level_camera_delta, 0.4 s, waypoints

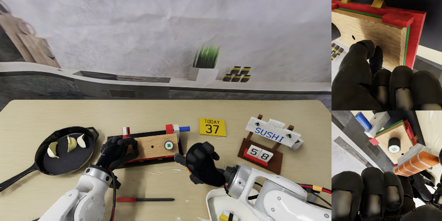R 63 500 259, -29 91 30, 59 42 -70, 52, tips -55 -130 189, -37 -196 191, -26 -129 97, -21 -133 86, 2 -125 79. L -100 535 338, 83 44 35, -34 -11 93, 0, tips -21 143 196, -7 144 183, -20 121 110, -9 124 99, 0 121 84. Camera 615, -1 72 70, 100 1 0

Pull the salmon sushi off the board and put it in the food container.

R594508451502462464457t500500500i500500500 L500500500500500500500t500500500i500500500
